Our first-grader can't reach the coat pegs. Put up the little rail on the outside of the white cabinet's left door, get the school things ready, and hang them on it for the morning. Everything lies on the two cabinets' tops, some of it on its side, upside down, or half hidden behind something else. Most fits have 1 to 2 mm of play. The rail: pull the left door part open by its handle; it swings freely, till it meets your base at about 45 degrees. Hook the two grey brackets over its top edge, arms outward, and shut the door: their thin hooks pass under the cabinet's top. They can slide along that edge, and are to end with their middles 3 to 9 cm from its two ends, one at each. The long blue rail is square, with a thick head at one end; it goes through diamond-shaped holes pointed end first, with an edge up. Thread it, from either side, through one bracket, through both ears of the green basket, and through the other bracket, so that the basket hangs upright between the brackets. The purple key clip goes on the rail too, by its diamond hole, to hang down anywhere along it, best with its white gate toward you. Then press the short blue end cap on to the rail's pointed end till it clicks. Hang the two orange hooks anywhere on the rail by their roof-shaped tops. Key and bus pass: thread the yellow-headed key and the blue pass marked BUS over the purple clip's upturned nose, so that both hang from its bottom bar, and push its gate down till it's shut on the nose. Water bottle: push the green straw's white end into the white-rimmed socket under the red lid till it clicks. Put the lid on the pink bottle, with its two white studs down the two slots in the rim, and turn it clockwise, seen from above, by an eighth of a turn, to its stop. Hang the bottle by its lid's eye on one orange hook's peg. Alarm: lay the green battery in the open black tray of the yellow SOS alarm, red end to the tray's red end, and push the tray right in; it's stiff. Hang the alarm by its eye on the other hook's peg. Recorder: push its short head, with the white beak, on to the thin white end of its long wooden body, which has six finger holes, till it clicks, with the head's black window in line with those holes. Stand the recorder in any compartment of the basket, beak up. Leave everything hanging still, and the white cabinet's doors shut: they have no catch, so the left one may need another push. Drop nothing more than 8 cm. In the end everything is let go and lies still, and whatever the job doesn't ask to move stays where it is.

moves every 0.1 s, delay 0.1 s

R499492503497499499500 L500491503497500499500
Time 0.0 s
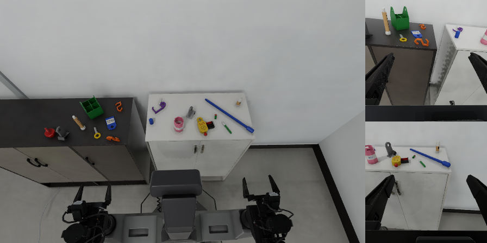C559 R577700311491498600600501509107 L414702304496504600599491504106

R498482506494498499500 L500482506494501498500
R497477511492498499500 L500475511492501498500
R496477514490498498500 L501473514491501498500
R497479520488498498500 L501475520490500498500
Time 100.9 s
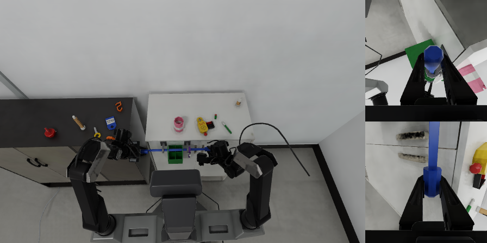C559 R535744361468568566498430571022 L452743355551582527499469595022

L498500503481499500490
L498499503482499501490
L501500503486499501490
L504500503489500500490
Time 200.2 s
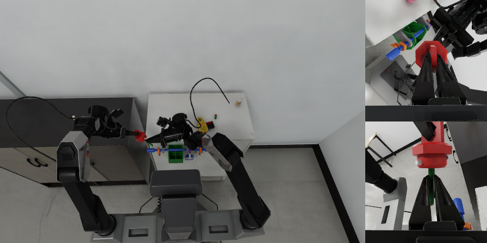C559 R458708354403520486497548588008 L450700359584552516553426459006

R498497500 L502500499
R499498501 L501500499
R500500501500500500493 L499501500500500500495
R500500501500500500516
R500500501500500500516
R501500501500500500512
R502502500 L498500502
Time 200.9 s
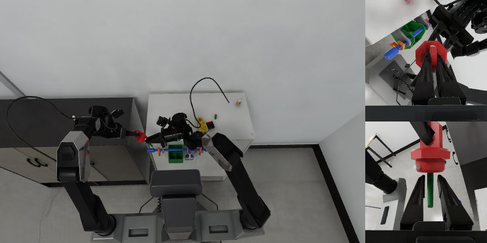C559 R458708354403520486497547588022 L451700359585551515553425459006

R502502500 L498500502
R502502500 L498500502
hold
R514498502
R527495502
R535491505
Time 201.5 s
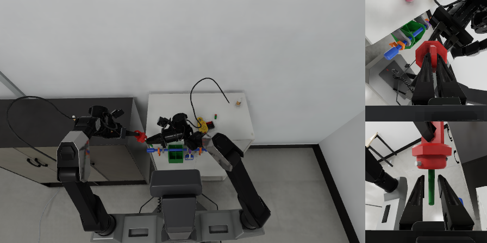C559 R463708354403520485496548588022 L451700359585551515553425459006

R537489507
R533495509504508498511
R530502512506515496511
R524504510508516496515
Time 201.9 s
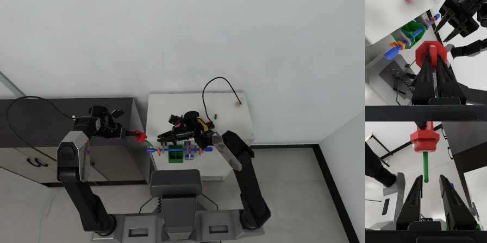C559 R475709359403524499510543590034 L451700359584551515553425459006

R521505508508516496510
R519507508508516495515
R519508507508516495511
R519508507508516495515
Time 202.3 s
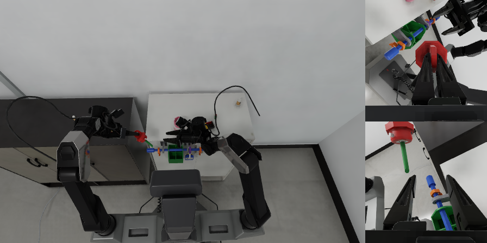C559 R481712363407529521531533589051 L451700359584551515553425459006

R519509507507516495510
R518509507507516495515
R518509506507515495511
R518511506507515495506
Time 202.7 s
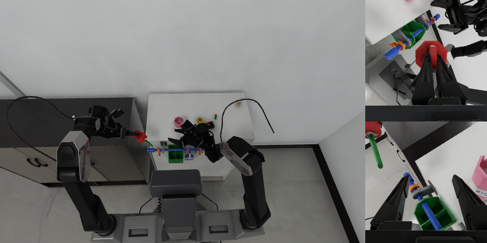C559 R490716368419532549556519581069 L451700359584551515553425459006

R518513507507516495500
R518514507506516495500
R518515507506515495500
R517515507505515495500
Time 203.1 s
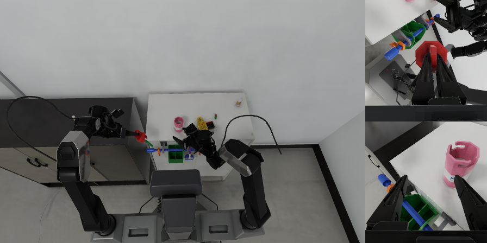C559 R497719372433529568573509568070 L451700359584551515553425459006

R514515507504513496500
R510513504503509497500
R504511506502506497500
R500508507501503498500
